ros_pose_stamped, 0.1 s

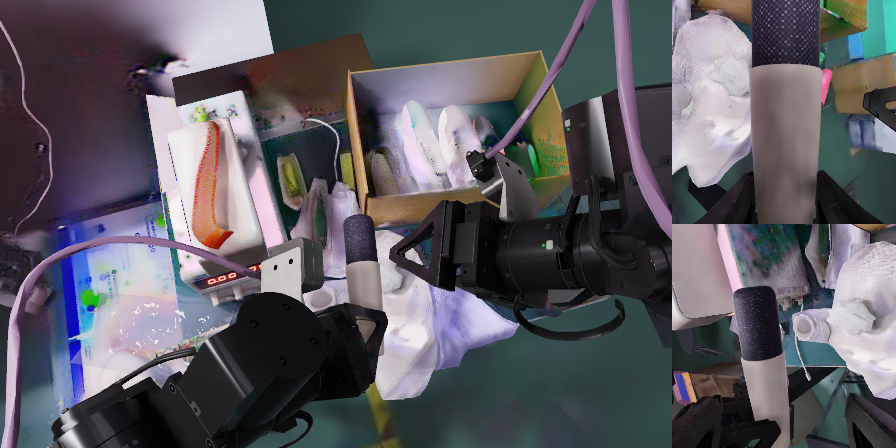R 278 -65 238, 13 68 -73, 1 -73 -68, 63. L 223 -10 203, 49 -56 -67, 11 -72 68, 30. Camera 149 -4 660, 36 6 -93, 7 -100 -3
right_pose: {position: {x: 0.2785, y: -0.0653, z: 0.2385}, orientation: {x: -0.929, y: 0.017, z: -0.064, w: 0.365}}
right_gripper: {position: 0.0631}
left_pose: {position: {x: 0.2225, y: -0.0096, z: 0.2034}, orientation: {x: 0.903, y: 0.141, z: 0.216, w: 0.344}}
left_gripper: {position: 0.0300}

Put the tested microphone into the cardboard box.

right_pose: {position: {x: 0.2746, y: -0.0611, z: 0.2498}, orientation: {x: -0.919, y: 0.004, z: -0.065, w: 0.388}}
right_gripper: {position: 0.0635}
left_pose: {position: {x: 0.2264, y: -0.0173, z: 0.2095}, orientation: {x: 0.894, y: 0.129, z: 0.218, w: 0.369}}
left_gripper: {position: 0.0000}
